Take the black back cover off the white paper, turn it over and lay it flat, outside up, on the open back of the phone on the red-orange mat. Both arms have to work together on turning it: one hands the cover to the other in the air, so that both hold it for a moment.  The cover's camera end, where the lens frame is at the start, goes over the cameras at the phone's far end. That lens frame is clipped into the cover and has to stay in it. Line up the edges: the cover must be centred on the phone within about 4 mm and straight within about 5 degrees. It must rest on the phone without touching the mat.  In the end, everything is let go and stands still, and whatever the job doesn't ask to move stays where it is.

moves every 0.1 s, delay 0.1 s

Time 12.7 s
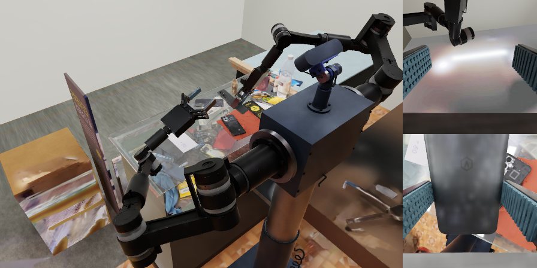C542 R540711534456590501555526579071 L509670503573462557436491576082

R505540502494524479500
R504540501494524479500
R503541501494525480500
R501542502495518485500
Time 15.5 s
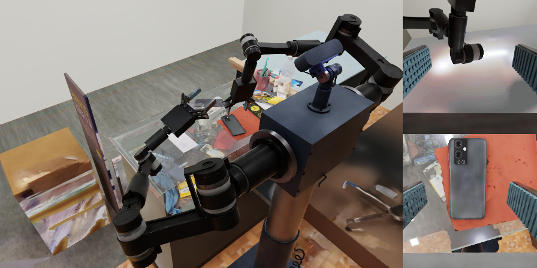C542 R541722540490596527594500535082 L509670503573462557436491576082

hold
hold
hold
hold
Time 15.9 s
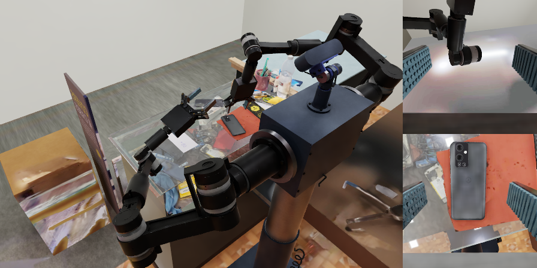C542 R541721540490596528594500535082 L509670503573462557436491576082

hold
hold
hold
hold
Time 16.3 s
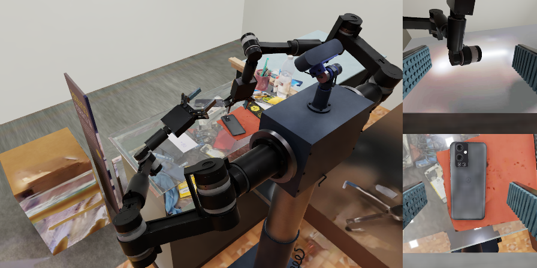C542 R541721540490596528594500535082 L509670503573462557436491576082

hold
hold
hold
hold
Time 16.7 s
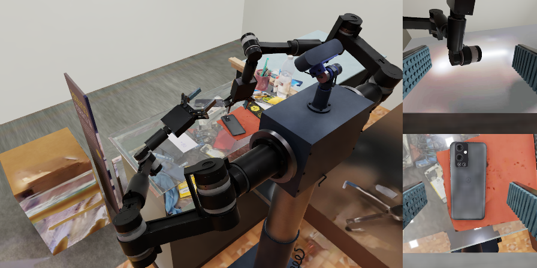C542 R541721540490596528594500535082 L509670503573462557436491576082

done
